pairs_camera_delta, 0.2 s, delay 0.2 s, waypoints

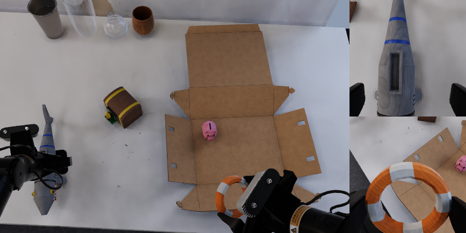R 120 157 598, -54 -5 84, 62 -70 36, 82. L -321 113 774, -8 6 99, 99 -11 9, 88. Camera 857, 2 -44 -90

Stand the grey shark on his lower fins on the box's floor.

R: position x=+0 y=-1 z=+0 rotation rx=-0.2 ry=+0.2 rz=-0.3 grip=-12 | L: position x=-13 y=+5 z=-4 rotation rx=-0.2 ry=+0.3 rz=+0.2 grip=+1
